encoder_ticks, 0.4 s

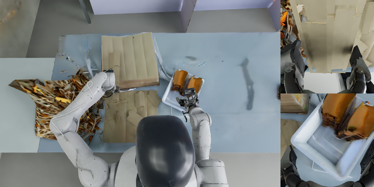R joints -88 -78 92 -126 -76 -4 64, 457 -237 212, 80 15 -59, 19 -98 1, 121. L joints 7 -46 -10 -82 7 38 -80, 493 255 205, 9 0 -100, 3 -100 0, 82. Camera 72 52 1338, 34 1 -94, 0 -100 -1
1041,1158,3096,616,1188,2000,2773,121,2123,1522,1936,1118,2122,2479,1143,82

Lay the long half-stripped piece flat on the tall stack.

1041,1158,3096,616,1188,2000,2773,121,2086,1282,1978,1562,2085,2341,1186,71
